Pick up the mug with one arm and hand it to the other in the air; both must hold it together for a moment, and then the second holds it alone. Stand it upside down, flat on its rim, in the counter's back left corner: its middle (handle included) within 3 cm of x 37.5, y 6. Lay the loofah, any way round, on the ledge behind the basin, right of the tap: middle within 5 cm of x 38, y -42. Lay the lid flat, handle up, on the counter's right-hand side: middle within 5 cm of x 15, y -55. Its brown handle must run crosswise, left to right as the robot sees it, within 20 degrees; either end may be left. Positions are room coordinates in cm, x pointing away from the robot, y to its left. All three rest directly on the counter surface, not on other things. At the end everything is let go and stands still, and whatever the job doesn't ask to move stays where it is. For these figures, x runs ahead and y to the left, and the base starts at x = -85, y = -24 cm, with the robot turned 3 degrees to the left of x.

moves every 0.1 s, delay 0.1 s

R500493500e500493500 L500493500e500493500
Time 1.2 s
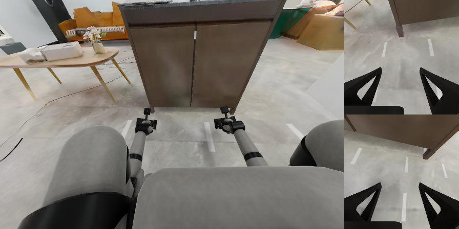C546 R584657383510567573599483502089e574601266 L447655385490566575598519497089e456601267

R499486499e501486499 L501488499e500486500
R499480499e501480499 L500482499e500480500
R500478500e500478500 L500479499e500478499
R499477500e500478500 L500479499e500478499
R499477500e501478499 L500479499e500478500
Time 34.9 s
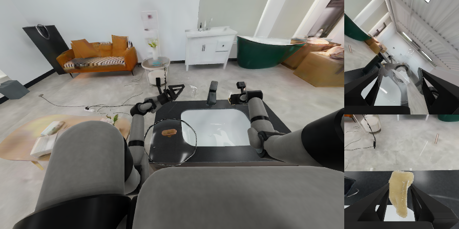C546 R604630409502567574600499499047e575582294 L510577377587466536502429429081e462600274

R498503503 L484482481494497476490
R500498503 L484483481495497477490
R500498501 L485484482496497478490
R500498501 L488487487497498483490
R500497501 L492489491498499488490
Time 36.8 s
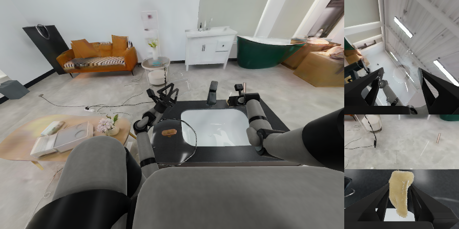C546 R603633410500567574600499500046e574581295 L501569366562436546472427437081e479608262

hold
hold
R501499500500500500540
R501499499500500500540
R500499499500500500539
R500499499500500500519
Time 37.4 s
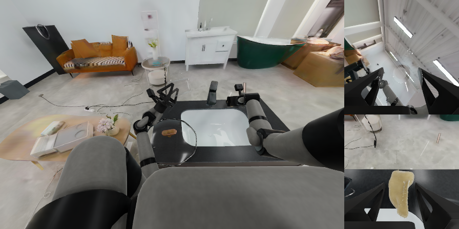C546 R603633410500567574600499500078e574581295 L501569366562436546472427437081e479608262

R501498500500500500505
hold
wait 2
R500493496
R500487492
R500478483
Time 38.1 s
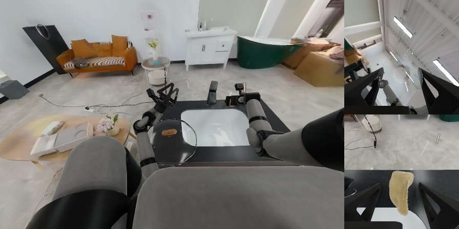C546 R603631409501566575600499499089e575582293 L501569366562436546472427437081e479607262

R499473476500499502500
R493471471502497505500 L502499502
R488472469503495508500 L503499503
R480475466506491513500 L507498506
R477476464508489516500 L510498509
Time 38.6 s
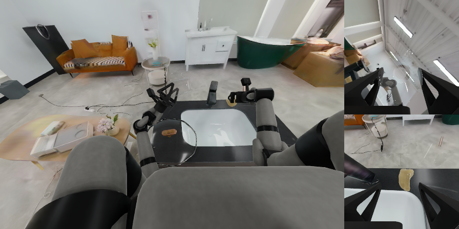C546 R599614398491562578600507505089e577592281 L501569367562437546473427437081e479607263

R472478463509488517500 L512496511
R469478464509488518500 L512496512
R470477465509488518500 L513496512
R470475465510488518500 L512496512
R467475467510487518500 L511496511
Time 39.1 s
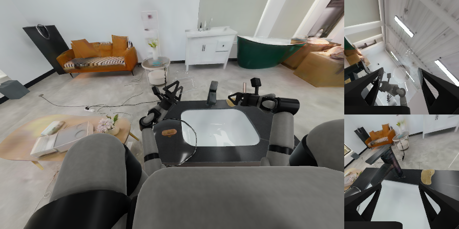C546 R585600381459539582590532530089e576602266 L507569372563437546473427437081e480606266

R467475468510487519500 L512495511
R463475476510487519500 L509495508
R460476482510488518500 L506496506
R455476490511487518500 L502497503
R450476494512486519500e482503497 L501496501
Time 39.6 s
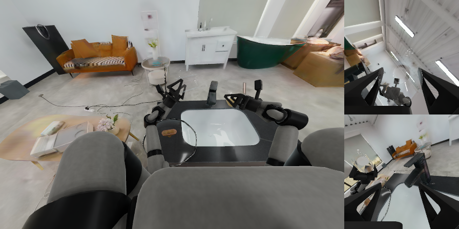C546 R567588369434508574567549555089e568607258 L511570376562437546473427437081e481605269

R449477496511486520500e483502499 L501496501
R452481496509487519500 L501497501
R454481495509488518500 L501496501
R456479496510488518500 L501496500
R469485497507491514500 L501497500
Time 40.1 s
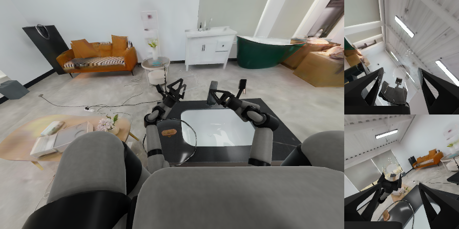C546 R542576367422472555536552578089e559608258 L511569376562437546473427437081e482605269

R479491498504494509500
R491495499502497504500
R495498499501498502500
hold
hold
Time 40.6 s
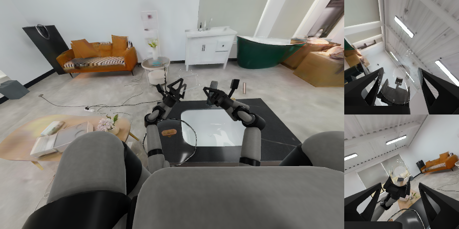C546 R535573366421461548525550583089e555608259 L512569376562437546472427437081e482605269

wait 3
R499498499
R499498499
hold
hold
R496497502
R492495504
R486492510499500501500
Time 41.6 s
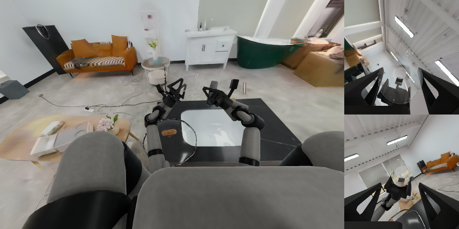C546 R533572366421460546523550583089e554608260 L512569376562437546473427437081e482605269

R483490515
R481487515
R483487514
R485490513
R486491512
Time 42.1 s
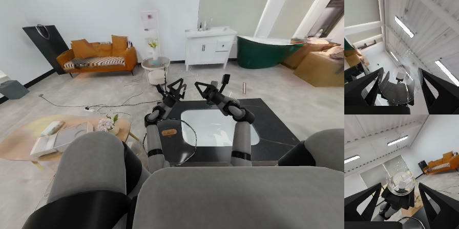C546 R524568371421459546522551583089e551606264 L512569376562437546473427437081e482605269

R490493510
R494495508
R499497505
R500498504
R501499503499502499460
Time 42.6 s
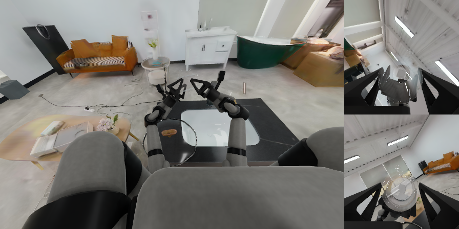C546 R520566374421459546522551583089e549605267 L512569376562437546473427437081e482605269

R501499503499502499460
R501499502500501499460
R500499502500501499460
R500499501500501499460
R500499501500501499460
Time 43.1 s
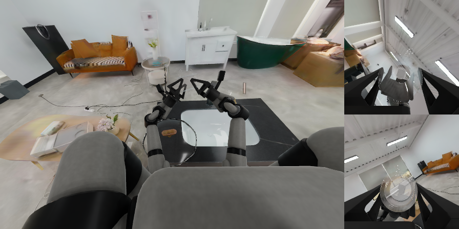C546 R520566375422459547523552583070e549605267 L512569376562437546472427437081e482605269

hold
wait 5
L501499500500500500514
L501499500500500500510
L501499500500500500510
R502497498 L500497499
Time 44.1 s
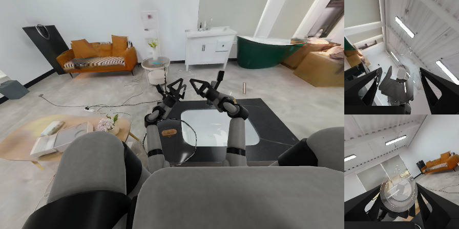C546 R520567375422461549525552582070e549605267 L512569377562437547473427437090e482605269

R501496498 L500498499
R500496498 L499498499
R500496498
R500497498 L497501498
R500497498 L495504497
R500498499 L490509494
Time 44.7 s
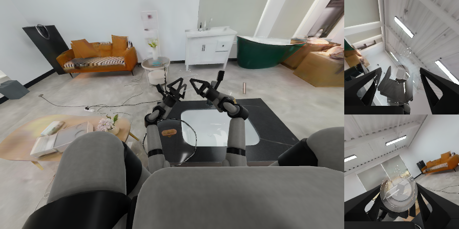C546 R520566375422460548524552582070e549605267 L512569376562436546472428437090e482605269

L486514490
R501498501 L479523486
R502498502 L476527483
R497501506500501496490 L468524484499498506500
R492503508499501493490 L463519485499497510500
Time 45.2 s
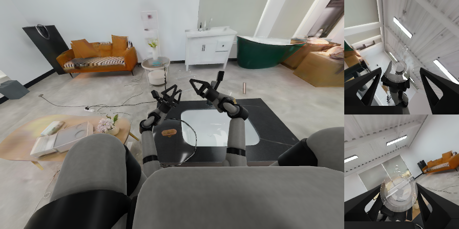C546 R519567375421461548524552582071e549605267 L503575371561435546473429436091e477607264

R481505515498500487490 L455509490499495516500
R471508519498499482490 L454502493499494520500
R465508522498498479490 L451497496499492522500
R466510523498499477490 L452493497500493522500
R468511523498500477490 L453494498500493522500
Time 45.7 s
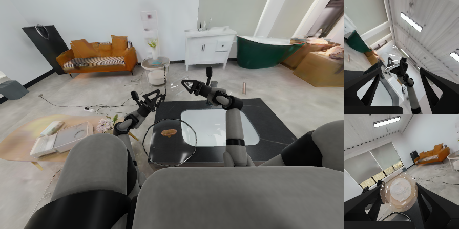C546 R510574385415487551541547579070e554601275 L480577366571454553501425434091e464607260

R468512522497500477490 L454495498500493521500
R471518520497500477490 L467497498500495516500
R473521519498499477490 L478499499499497512500
R476527517497500477490 L490502500498499506500
R477529517497501476490 L494501501499499503500
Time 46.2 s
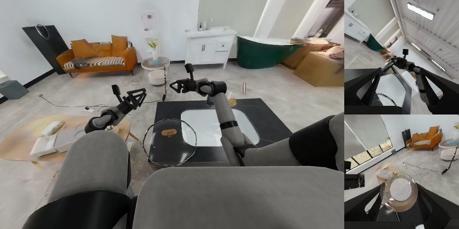C546 R497586396418525552558531576070e556591289 L463574365576471558524430433091e451603259

R476527517497500476490 L497502501
R474523517498499477490 L497503501
R475521517499500478490 L497503502
R475522516498500479490 L497503502
R478521512499499484490 L498502501
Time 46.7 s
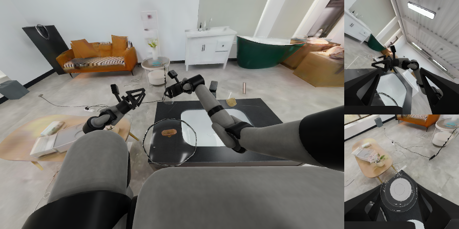C546 R487605404438560550568510573070e551577300 L462574365576472558525430433091e450603259

R482520509500499488490
R489520505501499494490
R492517502
R499513502
R500512500
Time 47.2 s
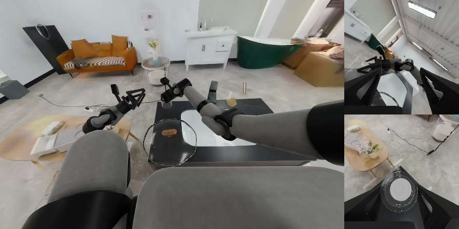C546 R482618407446569549568500574070e542568305 L462574365576473559526430434091e450603259

R498508499
R498503501
R498501500
hold
hold
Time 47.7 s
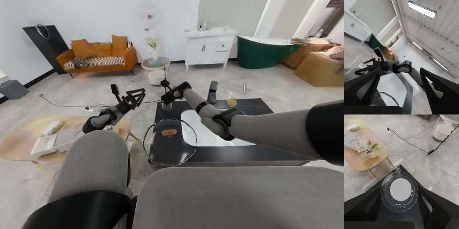C546 R481620407446568549568500574070e541568305 L462574365576473559526430434091e450603259

hold
R500499499499500499520
R500499499499500499520
R500499500500500500518
hold
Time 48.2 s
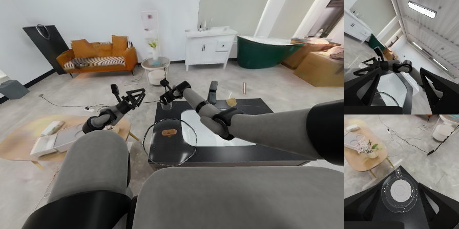C546 R481619407446568550567500574087e541567305 L462574365576473559526430434091e450603259

R502503499
R502502499
R501501499
R503496497
R505490494
R510480489
R514474484
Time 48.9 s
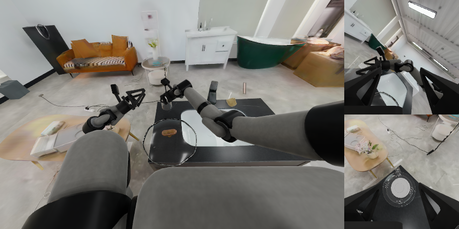C546 R483616406446568550568501573088e544570304 L462574365576473559526430434091e450603259

R516473478499498498500
R515475473498495497500
R509479464496489495500
R507482458494485492500
R505485454494482490500
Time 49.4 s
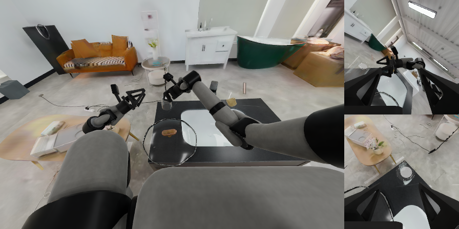C546 R489604393446573542561501579088e557574302 L462574365576473559526430434091e450603259

R504483454495480489500
R504487451495480488500
R506490451495481488500
R506493451496481488500
R506496451497480487500
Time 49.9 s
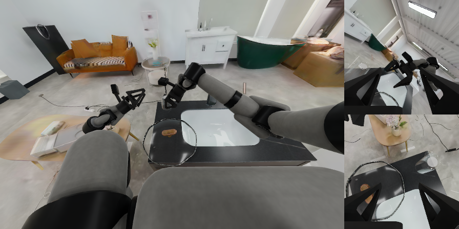C546 R491599366453587515529500596088e572561304 L462574365576473559526430434091e450603259

R506499450498480487491
R506500450498481487491
R506503452499482488487e510464501
R505504454499482488493e506465501
R505502469501486491500
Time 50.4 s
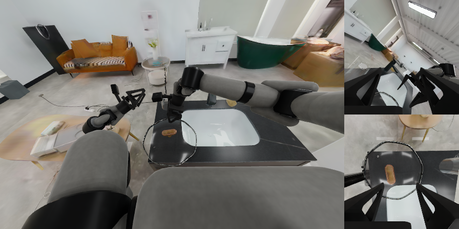C546 R493601344469595500500500600074e579548304 L462574365576473559526430434091e450603259

R503500479501490494500
R502500489500495497500
R501500493
R500499497
R500499497
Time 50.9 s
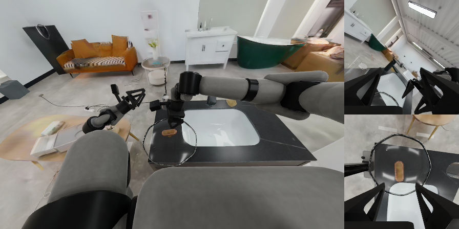C546 R494602337476597498489499599072e579542304 L462574365576473559526430434091e450603259

R501499497
R501500497
R500500497
R500499498
hold
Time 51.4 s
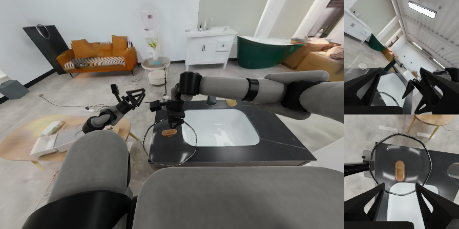C546 R494602337476597497488500599072e579542304 L462574365576473559526430434091e450603259

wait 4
R499505499
R498511499
R496523500
R495533500
R494536498
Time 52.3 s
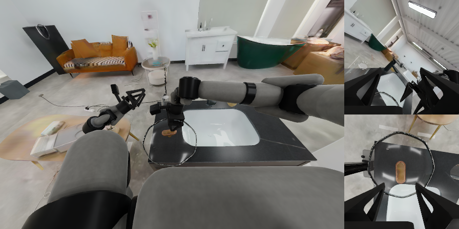C546 R493607336477597497487500599072e579545304 L462574365576473559526430434091e450603259

R493534499
R493527501
R494523501
R495515501
R496511501
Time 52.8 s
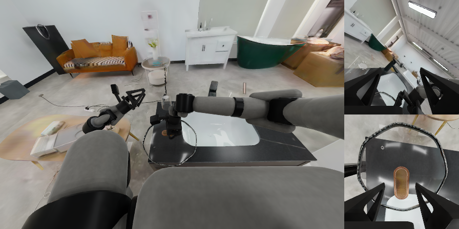C546 R491622335477597496487501599072e576554303 L462574365576473559526430434091e450603259

R497505502
R499503502
R500501503
R500501503
R500501503
R500501503
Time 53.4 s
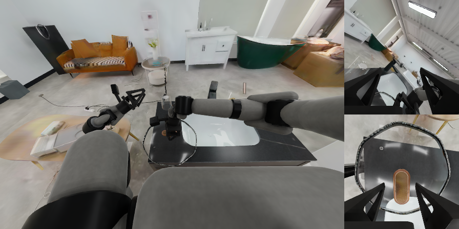C546 R490623335476597496487501599072e575555303 L462574365576473559526430434091e450603259

hold
hold
hold
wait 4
R500498500501500501460
R500498500501500501460
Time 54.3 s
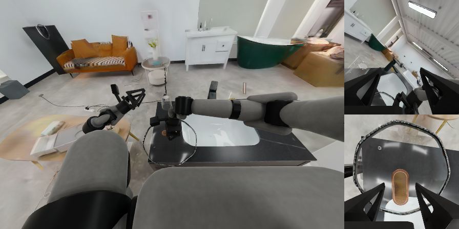C546 R490624335476597497488500599058e575556303 L462574365576473559526430434091e450603259

R500499499500500500460
R500498499500500500462
R500498500500500500466
R500498499500500500466
R500498499500500500466
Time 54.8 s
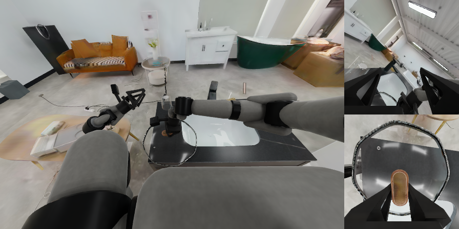C546 R490624335476597498488500599034e576556303 L462574365576473559526430434091e450603259

R500492499
R499486499
R508479499500500501490
R516472500
R532474501502501502490
R546479503503503501490
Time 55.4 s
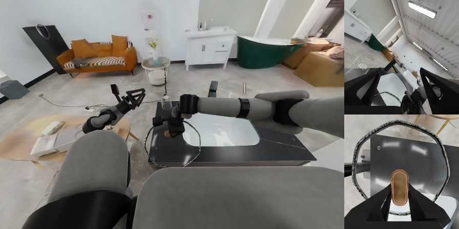C546 R497618331475597495487501599034e584552299 L462574365576473559526430434091e450603259

R556486500502503500490
R559489501502503500490
R559488504503502501490
R558488506503502500490
R559489505502503500490
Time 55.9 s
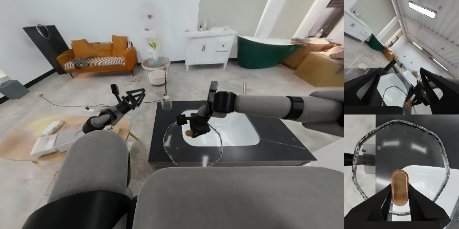C546 R523616329475597496490501600034e603542287 L462574365576473559526430434091e450603259

R559490504502503500490
R559490506
R560492506e516463465
R561493508501503500490e511466468
R563492512502503499490
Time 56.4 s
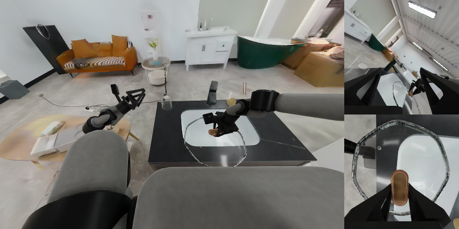C546 R553615328473596496492501600034e615527268 L462574365576473559526430434091e450603259

R563491515502503498490
R562491516502503499490
R561493516502503499490
R560495516
R560494519
